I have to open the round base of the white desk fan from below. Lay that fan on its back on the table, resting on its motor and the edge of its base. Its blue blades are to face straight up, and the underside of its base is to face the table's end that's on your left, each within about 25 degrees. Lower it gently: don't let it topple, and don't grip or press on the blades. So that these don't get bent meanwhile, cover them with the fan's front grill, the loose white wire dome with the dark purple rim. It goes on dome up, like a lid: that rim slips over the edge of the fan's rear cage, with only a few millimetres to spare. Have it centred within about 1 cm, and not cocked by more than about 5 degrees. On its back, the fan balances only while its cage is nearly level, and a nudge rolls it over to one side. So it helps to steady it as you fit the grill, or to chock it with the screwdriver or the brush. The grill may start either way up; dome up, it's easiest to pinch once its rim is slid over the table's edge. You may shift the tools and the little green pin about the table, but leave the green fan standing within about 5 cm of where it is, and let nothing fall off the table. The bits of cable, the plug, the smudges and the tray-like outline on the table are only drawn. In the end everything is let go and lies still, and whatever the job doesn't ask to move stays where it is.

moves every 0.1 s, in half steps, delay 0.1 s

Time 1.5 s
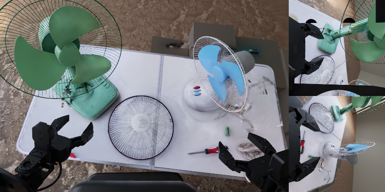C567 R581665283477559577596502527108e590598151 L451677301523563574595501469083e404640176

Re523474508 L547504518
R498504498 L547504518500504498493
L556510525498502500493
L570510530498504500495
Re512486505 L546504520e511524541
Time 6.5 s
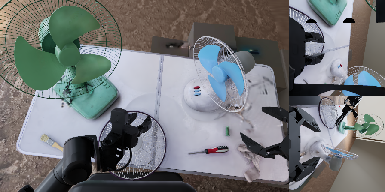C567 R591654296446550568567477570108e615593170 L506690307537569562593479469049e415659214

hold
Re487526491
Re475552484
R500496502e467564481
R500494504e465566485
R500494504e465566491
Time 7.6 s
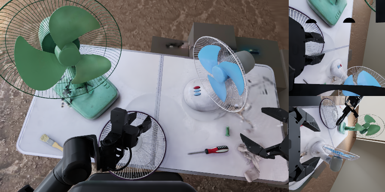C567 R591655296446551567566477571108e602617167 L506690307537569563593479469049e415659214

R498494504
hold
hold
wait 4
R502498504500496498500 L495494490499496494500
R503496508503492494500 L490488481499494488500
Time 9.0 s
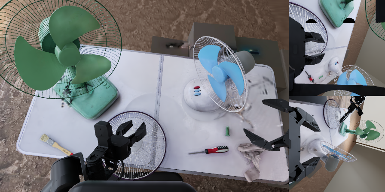C567 R592652301441551562554468578108e606623176 L501685298544560567589461476049e406652197

R512490525507484489500 L481508442496492480500
R510490523507482491500 L481508444496492480500
R512488529509478487500 L475500442500488474500e489442419
R512490525507484489500 L479512444496492482500e496454433
R510490525507482489500 L477512444494490481500
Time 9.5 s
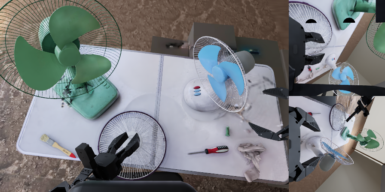C567 R595649307436554554534457583108e615622188 L495684284551548571579441484049e400639178

R512490529509478487500 L473500441498488474500
R510488525507484491500 L481514444496492482500
R510490523507482491500 L479514444496490482500
R510488529509476487500 L475500438500488474500
R510488527507484491500 L481512444496492482500
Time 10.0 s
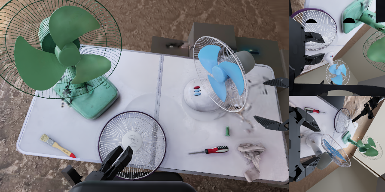C567 R597648312432557546515449585108e620619199 L490682273553536577567426489049e400629167

R506488527505486488500 L481520446496492480500
R505488531506482482500 L475516442498488472500
R504486524505486484500 L482526448496490482500e525478470
R498486526504490482500 L484532452496492482500e530488475
R493486532500490476500 L476536450498488476500
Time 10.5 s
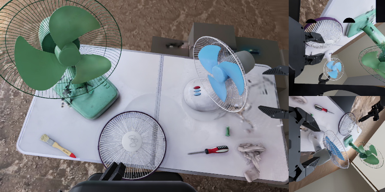C567 R598645319435565540496445583108e626611212 L484684259553524581548412494049e404622160

R493482530502490480500 L480540454497490484500
R492482527502490480500 L486538453498492482500
R491484531498490476500 L481540446498490474500
R489480529500492480500 L486538455498490480500
R491484529500492478500 L487544463498490480500
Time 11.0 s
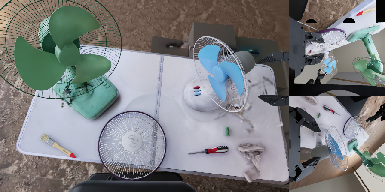C567 R596641327445576535480447582108e629601220 L479692248550514586531405498049e410623157

R491484533500490474500 L485552463498488472500
R492482527500492478500 L491546469498492482500
R494490520499494484500 L499544484499494486500
R494494518499494486500 L501544494499494484500
R497492514499496486500 L502544498499496486500
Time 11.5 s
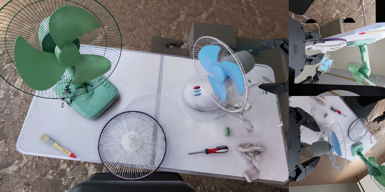C567 R594638333457584532466452581108e630586228 L476703241544506590513401500049e418629158

R497494510499496490500 L502536498499496490500
R495496510499496492500 L502530498499496492500
R497498508499498494500 L502522498501496494500
R499500506500498496500 L500518498501498494500
R500500504500498496500 L500516500e494518518
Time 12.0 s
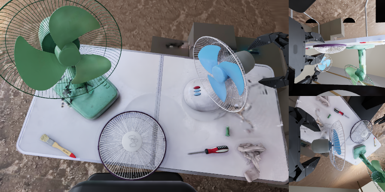C567 R594636336463588531460455580108e629578233 L476710240541501591504400500049e423636161

R500498504 L500516500498498496500e492518517
R498498504500498496500 L506512499
R498498504 L506512499500500496500
R498498504 L502512500501498494500
R500498504500500498500 L502510500
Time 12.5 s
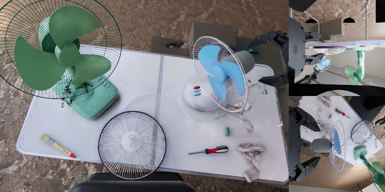C567 R593636337465589530458456579108e629576234 L476713240540500592500400499049e423639164

L502506500
Le494504505
Le494504505
L504500498
hold
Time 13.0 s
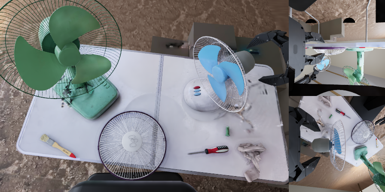C567 R593636337465589530457456579108e629575234 L476714240540500592500400500049e423640165

hold
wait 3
R492514505 L507502517500500500494
R483528513 L513504531500500500494
R477550514498498498500 L520500544500500500483
R475564516 L524500548500500498486
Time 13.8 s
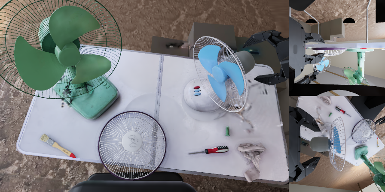C567 R590640340465588532457455578108e628573237 L478715245540501592500400501041e424642167

R486546505 L515496531502500498490
R490538503 L510496521502500500488
R483540511 L511500517500500500490
R487538507 L510496519500500498490e491510515
R494528501 L507496513500500500494e487510515
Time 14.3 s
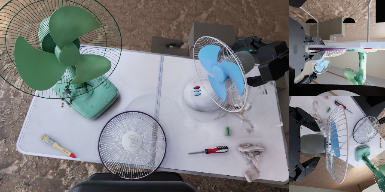C567 R585651343465589530456456579108e625570243 L480715251539500592499400500023e424644169

R498512502498500500460 L505498506500502500478
R500504500498500500460 L504500502500500498479
R500500500500500500460 L502502500498500500485
R500500498500500500460 L502502500498500500484
R500502498500500500460 L500502498498500500484
